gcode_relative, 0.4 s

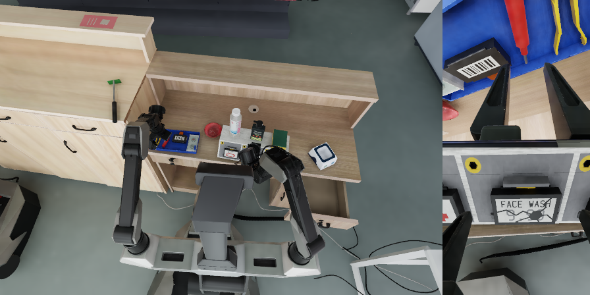R 408 -147 87, 76 -11 -64, -15 -99 -1, 95. L 526 319 70, 30 -2 -95, 46 88 13, 30. Camera -152 -27 1104, 51 3 -86, 6 -100 -1

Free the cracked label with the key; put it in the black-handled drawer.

T1 G91 G1 X0.0 Y0.0 Z0.0 A0.0 B0.0 C0.0 S95.6
T2 G91 G1 X2.7 Y-1.1 Z10.3 A5.8 B-3.6 C-13.0 S31.1
